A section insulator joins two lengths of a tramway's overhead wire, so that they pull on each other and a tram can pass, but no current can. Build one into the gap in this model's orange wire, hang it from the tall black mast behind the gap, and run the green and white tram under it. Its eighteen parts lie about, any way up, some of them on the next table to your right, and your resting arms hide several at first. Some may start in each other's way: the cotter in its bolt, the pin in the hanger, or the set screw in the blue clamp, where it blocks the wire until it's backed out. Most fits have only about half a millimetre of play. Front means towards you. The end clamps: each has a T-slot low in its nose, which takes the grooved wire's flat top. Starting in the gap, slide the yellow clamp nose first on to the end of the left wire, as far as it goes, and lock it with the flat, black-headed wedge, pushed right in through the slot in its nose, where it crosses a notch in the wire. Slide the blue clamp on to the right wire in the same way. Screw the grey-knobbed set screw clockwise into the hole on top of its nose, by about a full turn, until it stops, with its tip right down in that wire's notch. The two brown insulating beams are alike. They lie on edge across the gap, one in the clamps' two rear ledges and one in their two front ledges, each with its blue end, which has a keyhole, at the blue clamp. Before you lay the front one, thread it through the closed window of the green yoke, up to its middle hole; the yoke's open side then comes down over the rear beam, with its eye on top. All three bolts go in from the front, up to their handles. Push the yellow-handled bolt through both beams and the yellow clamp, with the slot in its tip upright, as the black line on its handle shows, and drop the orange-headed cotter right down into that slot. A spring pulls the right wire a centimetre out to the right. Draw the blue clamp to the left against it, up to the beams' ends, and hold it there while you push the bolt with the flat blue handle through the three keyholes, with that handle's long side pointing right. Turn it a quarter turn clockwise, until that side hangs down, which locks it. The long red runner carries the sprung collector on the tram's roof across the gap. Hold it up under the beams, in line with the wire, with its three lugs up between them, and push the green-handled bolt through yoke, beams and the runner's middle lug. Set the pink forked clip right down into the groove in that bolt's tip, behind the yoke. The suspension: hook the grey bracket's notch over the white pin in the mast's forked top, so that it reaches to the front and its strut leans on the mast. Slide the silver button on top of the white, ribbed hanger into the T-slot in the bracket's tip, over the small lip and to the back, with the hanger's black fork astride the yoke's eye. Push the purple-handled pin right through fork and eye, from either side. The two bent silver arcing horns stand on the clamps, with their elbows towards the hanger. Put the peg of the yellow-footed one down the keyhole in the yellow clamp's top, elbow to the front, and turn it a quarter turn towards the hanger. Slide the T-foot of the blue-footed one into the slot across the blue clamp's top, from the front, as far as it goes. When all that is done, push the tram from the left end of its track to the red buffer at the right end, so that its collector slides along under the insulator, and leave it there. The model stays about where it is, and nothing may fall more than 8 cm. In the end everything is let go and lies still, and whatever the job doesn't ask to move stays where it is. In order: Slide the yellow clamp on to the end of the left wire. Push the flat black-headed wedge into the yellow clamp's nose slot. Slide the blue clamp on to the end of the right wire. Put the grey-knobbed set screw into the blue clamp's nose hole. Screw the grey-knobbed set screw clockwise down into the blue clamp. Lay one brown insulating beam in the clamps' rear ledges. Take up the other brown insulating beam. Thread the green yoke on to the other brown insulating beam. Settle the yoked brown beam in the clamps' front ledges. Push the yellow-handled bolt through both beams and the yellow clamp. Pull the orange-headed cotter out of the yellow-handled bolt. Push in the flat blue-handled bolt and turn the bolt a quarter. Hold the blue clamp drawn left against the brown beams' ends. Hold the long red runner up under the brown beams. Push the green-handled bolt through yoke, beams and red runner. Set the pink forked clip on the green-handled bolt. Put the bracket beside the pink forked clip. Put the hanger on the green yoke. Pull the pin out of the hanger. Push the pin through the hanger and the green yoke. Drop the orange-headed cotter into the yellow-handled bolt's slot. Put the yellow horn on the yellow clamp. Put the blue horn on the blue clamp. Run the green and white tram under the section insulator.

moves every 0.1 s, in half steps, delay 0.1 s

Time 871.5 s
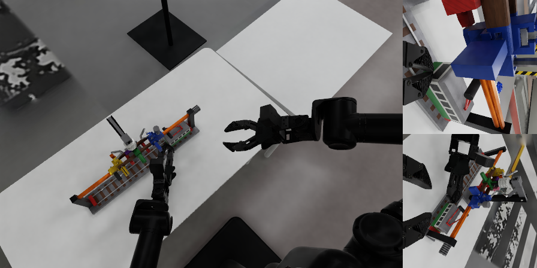C567 R513701328419557513516500599039e637623291 L457753340499540592600500501000e458683206

L494490494
L493486480
L488486468
L485496473
L483502472
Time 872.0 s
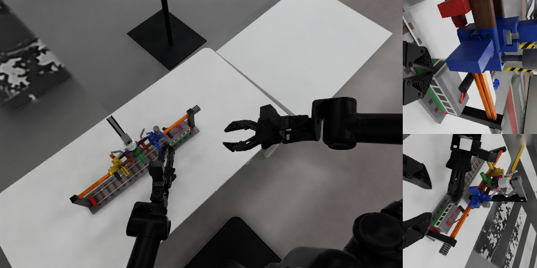C567 R513701328419557513516500599039e637623291 L458749337501538593600499499000e454683201

L486502472
L482504470
L485506473
L486508476
L484510475
